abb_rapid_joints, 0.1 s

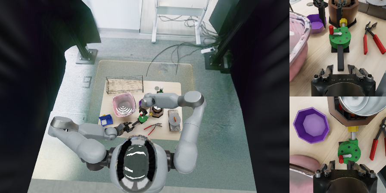R joints 19 74 -95 89 -146 21 41, 371 23 92, -15 21 -97, -83 -55 1, 35. L joints 15 -30 92 -116 -59 4 -27, 280 92 40, 41 -50 -77, -77 -63 0, 41. Camera 13 -20 1427, 37 1 -93, 5 -100 1
T_ROB_R: MoveAbsJ [19.4,74.3,-95.0,89.5,-145.9,21.0,41.1], vmax, fine, tool0;
T_ROB_R: g_MoveTo 34.9;
T_ROB_L: MoveAbsJ [15.2,-29.5,92.2,-115.9,-59.2,3.8,-27.0], vmax, fine, tool0;
T_ROB_L: g_MoveTo 41.1;

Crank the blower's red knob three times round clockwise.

T_ROB_R: MoveAbsJ [18.5,74.9,-95.3,88.4,-146.3,20.5,40.8], vmax, fine, tool0;
T_ROB_R: g_MoveTo 35.7;
T_ROB_L: MoveAbsJ [15.6,-30.7,92.0,-114.8,-59.5,3.5,-27.1], vmax, fine, tool0;
T_ROB_L: g_MoveTo 41.7;
